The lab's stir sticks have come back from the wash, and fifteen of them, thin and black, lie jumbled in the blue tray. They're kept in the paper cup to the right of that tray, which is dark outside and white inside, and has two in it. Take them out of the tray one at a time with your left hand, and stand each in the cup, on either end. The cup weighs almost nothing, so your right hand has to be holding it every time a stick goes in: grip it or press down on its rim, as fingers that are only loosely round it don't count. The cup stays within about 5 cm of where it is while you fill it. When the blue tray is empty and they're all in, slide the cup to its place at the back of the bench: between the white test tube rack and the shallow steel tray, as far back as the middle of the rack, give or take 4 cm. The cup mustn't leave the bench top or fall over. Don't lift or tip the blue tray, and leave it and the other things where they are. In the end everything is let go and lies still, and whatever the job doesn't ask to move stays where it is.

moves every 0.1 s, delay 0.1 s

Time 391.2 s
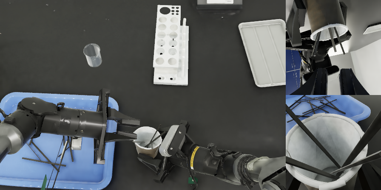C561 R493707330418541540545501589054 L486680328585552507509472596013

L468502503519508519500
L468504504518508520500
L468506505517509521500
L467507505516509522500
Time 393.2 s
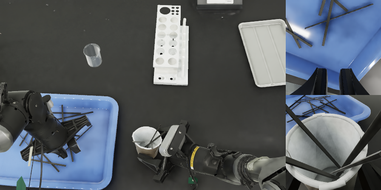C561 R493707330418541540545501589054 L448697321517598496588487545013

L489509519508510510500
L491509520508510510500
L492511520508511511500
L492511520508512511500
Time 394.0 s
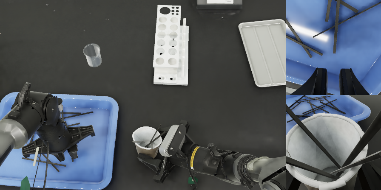C561 R493707330418541540545501589054 L445702321504600492595499531012

L495501521510505504500
L495501521509505504500
L495501520509504504500
L496501518508504503500
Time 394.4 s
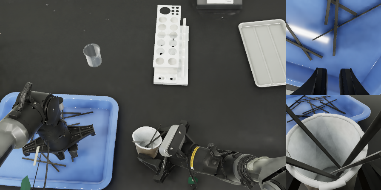C561 R493707330418541540545501589054 L444703323502600495596500529012

L497501513506502502500
L499500508504501501500
L500499504
L500499502
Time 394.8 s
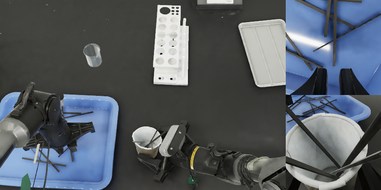C561 R493707330418541540545501589054 L444703326500600500596500527012

hold
hold
L500514501
L500530501
L500528500
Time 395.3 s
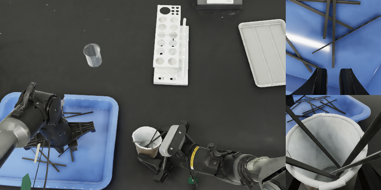C561 R493707330418541540545501589054 L444706327500600501596500527012

L499527497
L500524497
L499521496
L499516496
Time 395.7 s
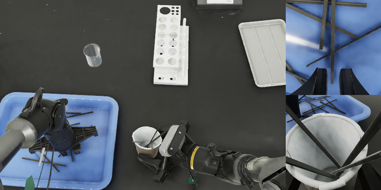C561 R493707330418541540545501589054 L444714327500600501596500527012

L499510495
L499506495
L499504495498500500495
L499503495498500500495
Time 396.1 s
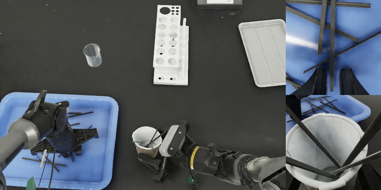C561 R493707330418541540545501589054 L444715327500600501596500527009

L499503495498500500495
L500502495499500499495
L500502496
L499502496
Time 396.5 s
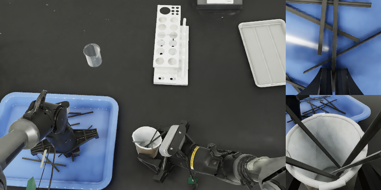C561 R493707330418541540545501589054 L444716327500600501596500526003

L500502496
L500496496499499500509
L500490497
L500483497
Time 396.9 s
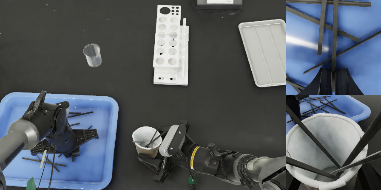C561 R493707330418541540545501589054 L444716327500600501597500526003

L500475499
L500467502
L501462505
L501471505
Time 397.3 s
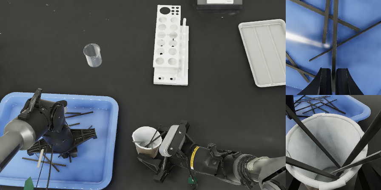C561 R493707330418541540545501589054 L444709325500600499597500526003

L501481504
L500489504
L500491505
L501492506
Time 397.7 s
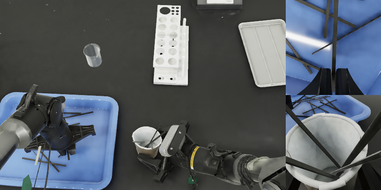C561 R493707330418541540545501589054 L444706325500600498597500526003

L501492506
L500493504
L500496502
L500498501
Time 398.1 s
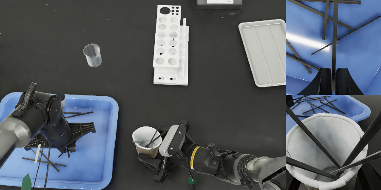C561 R493707330418541540545501589054 L444704326500600500596500527003

hold
hold
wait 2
L514494499500496494500
L528487497501491488500
